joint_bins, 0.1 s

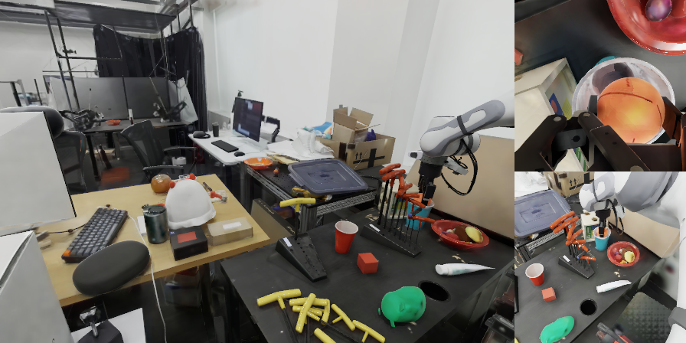R joints -62 68 22 -68 -28 131 -64, 510 -530 128, -1 2 -100, -47 88 2, 60. Camera 251 600 611, 71 -61 -36, -65 -76 1

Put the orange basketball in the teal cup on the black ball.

128 128 128 128 128 128 128 72
